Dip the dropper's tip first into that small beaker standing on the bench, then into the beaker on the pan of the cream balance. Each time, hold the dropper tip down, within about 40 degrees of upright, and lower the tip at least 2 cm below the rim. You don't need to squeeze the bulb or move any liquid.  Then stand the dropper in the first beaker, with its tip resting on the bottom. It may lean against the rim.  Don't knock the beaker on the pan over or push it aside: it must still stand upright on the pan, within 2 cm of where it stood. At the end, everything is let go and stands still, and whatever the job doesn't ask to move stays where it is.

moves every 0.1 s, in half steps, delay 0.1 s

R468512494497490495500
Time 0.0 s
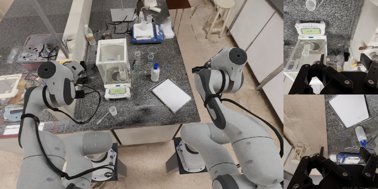C559 R585680396499587550400502494088e579639245 L407684381495589545400498493087e431639234

R437524489496478491500
R397536482492468488494
R386542478490462485494
R377546477491460482491
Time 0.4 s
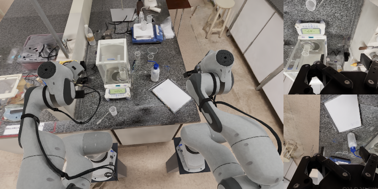C559 R569686394497589545404510475084e584639245 L407684381495589545400498493087e431639234

R380548479492460484500
R380550479493458486492
R382550478493458486500
R381552477493460486493
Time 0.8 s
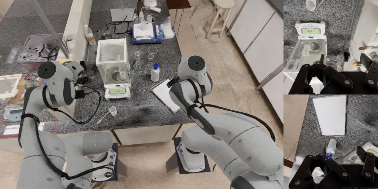C559 R541698388495593538421520442073e592632254 L407684381495589545400498493087e431639234

R383552476492460484500
R382552474495458485492
R382554474496458487495
R385558470496460487492
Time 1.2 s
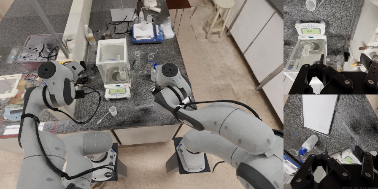C559 R516710381496595532446525419065e590622269 L407684381495589545400498493087e431639234

R386558472495460485500
R386558474496458484493
R388558473497458486500
R389560470497460486493
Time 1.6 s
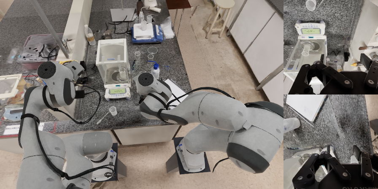C559 R492723374497596528478526406057e578614288 L407684381495589545400498493087e431639234

R387560471497460486495
R386560474497458486493
R387562476496460487500
R387560476495460485493
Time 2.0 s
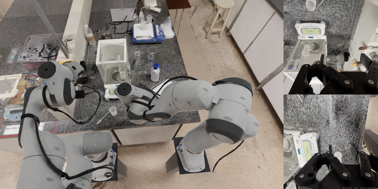C559 R472734368499597525507525403050e564612306 L407684381495589545400498493087e431639234

R386560477496460484495
R384558478496460484492
R385560475496462482500
R385560479496462482495
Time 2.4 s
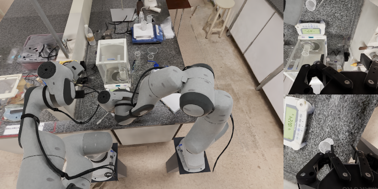C559 R445749361504598521543517411040e543623330 L407684381495589545400498493087e431639234

R384560482496460482500
R387560485496462482500
R390560486495464480500
R407554488496470484500
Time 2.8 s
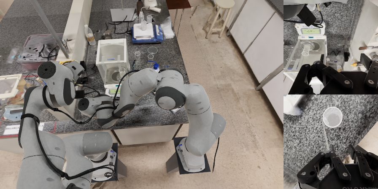C559 R422762356511598519569506428039e523642341 L407684381495589545400498493087e431639234

R422548492497476486500
R453536499500484491500
R470528502499492494500
R488516504
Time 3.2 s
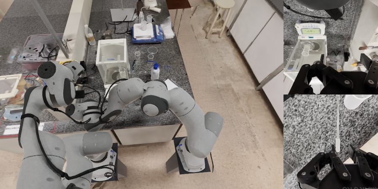C559 R411771354515597519577500437039e511657341 L407684381495589545400498493087e431639234

R496502504
hold
hold
hold
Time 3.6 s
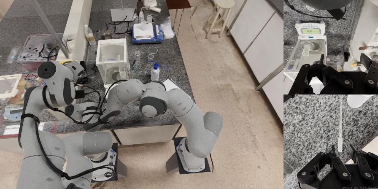C559 R410772355516597519578499437039e510659340 L407684381495589545400498493087e431639234

hold
R500516500
R500530500
R497534499501500502494
R496524502501500502494
R498508501501500502464
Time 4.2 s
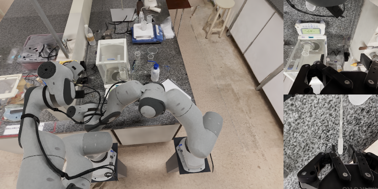C559 R411777354516597519578499437032e509661341 L407684381495589545400498493087e431639234

R498506501500500500468
R498504501500500500471
R498502501500500500481
R498500501500500500490
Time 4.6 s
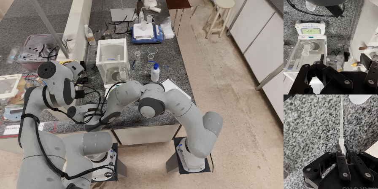C559 R411778354516597518578499437011e509661341 L407684381495589545400498493087e431639234

R498502501500500500490
R487476506502498508490
R476448510502496517490
R473430518503496532490
R478436522500496540490
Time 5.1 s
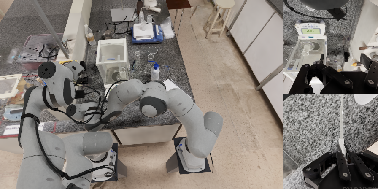C559 R405768357503598520579510439011e514655342 L407684381495589545400498493087e431639234

R497448526496496547490
R512446528495498547490
R538434526492500547490
R555428524489502546490
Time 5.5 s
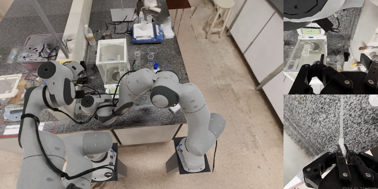C559 R405756363469594517571535439011e528641346 L407684381495589545400498493087e431639234

R572418522479506544490
R580414521474508542490
R568418511470506533490
R539448498479504517490
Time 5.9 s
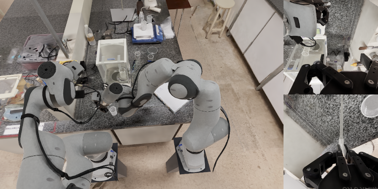C559 R418740368445583507557543430011e545630349 L407684381495589545400498493087e431639234

R528448493477502516490
R519460493482502513490
R525458492476502519490
R515460477468506521490
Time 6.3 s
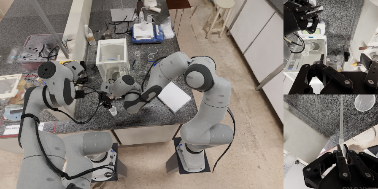C559 R424729368434575495549538421011e563631358 L407684381495589545400498493087e431639234

R511466463465504520490
R518488469470504515490
R512500465477502512490
R511504472485502510490
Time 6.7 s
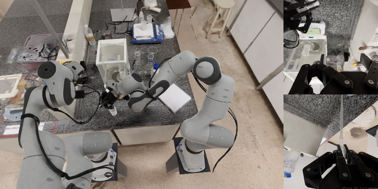C559 R426726361425564482542524413011e572638367 L407684381495589545400498493087e431639234

R508502489493502504490
R504500494
hold
hold
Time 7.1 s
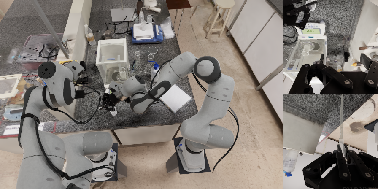C559 R427726360424562480541522412011e574642370 L407684381495589545400498493087e431639234

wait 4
R507526505
R511554513
R513572516
R509574513
R507560514
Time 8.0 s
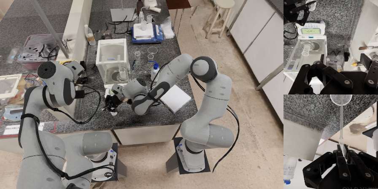C559 R430739362425563480541521411011e572646373 L407684381495589545400498493087e431639234

R504548513
R503532510
R503526510
R500512504
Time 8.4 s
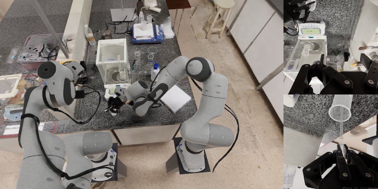C559 R432747365425563480541522411011e570650376 L407684381495589545400498493087e431639234

R498504501
hold
hold
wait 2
R498502501500500500517
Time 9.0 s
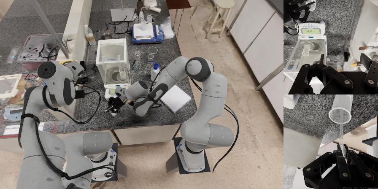C559 R432747365424562480541522412011e570651377 L407684381495589545400498493087e431639234

R498502501500500500517
R497504499506502490517
R498504496511506481508
R494502496517508471500
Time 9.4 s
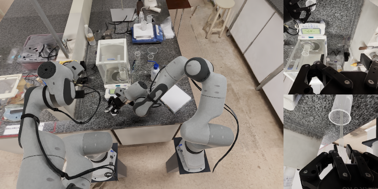C559 R432748365428568484541523412028e565645371 L407684381495589545400498493087e431639234

R493502495520508468500
R498508501516508470500
R496506502514508475500
R501508502509506482500
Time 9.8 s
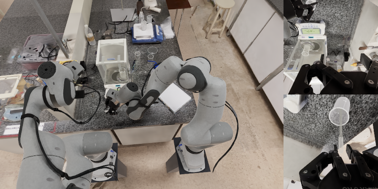C559 R430748364444583496542525413028e553630354 L407684381495589545400498493087e431639234

R499504503507504487500
R504506503504502494473
R502504504501500497473
R503502501500500500476
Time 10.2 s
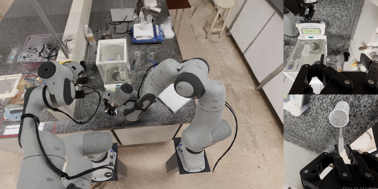C559 R430749364448585500542525413020e549627348 L407684381495589545400498493087e431639234

R503502501500500500486
R502502499500500500489
R502502499500500500489
R498474496496500502489
R494446492494500505490
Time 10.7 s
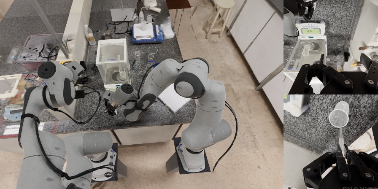C559 R430748364447585499541525412011e551627348 L407684381495589545400498493087e431639234

R496424491494500505490
R496426488493500504490
R497430486493498504490
R498434492493500504490
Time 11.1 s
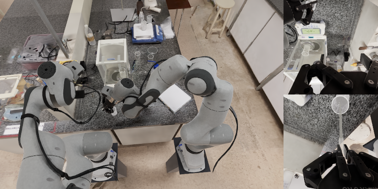C559 R428732361444583495541522411011e561624348 L407684381495589545400498493087e431639234

R526446516494506510490
R550454533496510515490
R583462564499516525490
R592462573497520530490
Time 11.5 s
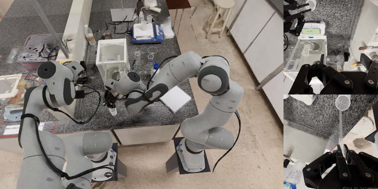C559 R437722370435576498530524408011e575624349 L407684381495589545400498493087e431639234

R598466581496522536490
R596468580496520536490
R596472580496520533490
R597474579496520531490
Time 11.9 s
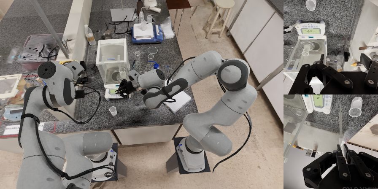C559 R458715388418557509507526404011e600632354 L407684381495589545400498493087e431639234

R597476579496518531490
R597478579496518531490
R594478585497518530490
R589478585498516532490
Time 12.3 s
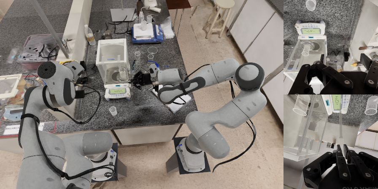C559 R479710406410538521486522403011e625651355 L407684381495589545400498493087e431639234

R573476593497516535490
R563478603497516539490
R530480597500512536490
R506484584500508531490
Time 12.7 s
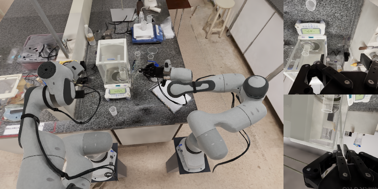C559 R491706424406516531471514405011e640676354 L407684381495589545400498493087e431639234

R489488559499504521490
R482490540500504513490
R488494517
R496496506
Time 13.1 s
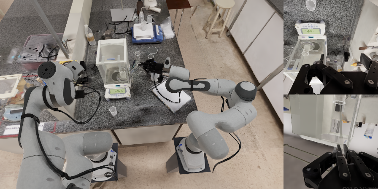C559 R489704436406502535466509407011e639696359 L407684381495589545400498493087e431639234

hold
R504500500
hold
hold
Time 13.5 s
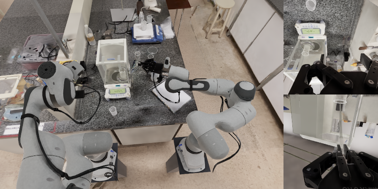C559 R489704436406502535466509407011e638695360 L407684381495589545400498493087e431639234

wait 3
R479494511496498496490
R457488521490498494490
R439486535488498490490
R436490534488500490490
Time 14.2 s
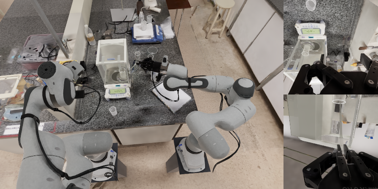C559 R482702439406508533468506406011e633689364 L407684381495589545400498493087e431639234

R448504530489500492490
R455510527489500492490
R460520522491500491490
R461524520493500490490
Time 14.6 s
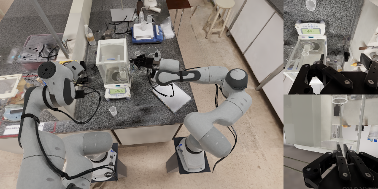C559 R473704444406516531469500405011e623679372 L407684381495589545400498493087e431639234

R465528515494500492490
R472532516495500494490
R479532513496500496490
R482526509496500496490
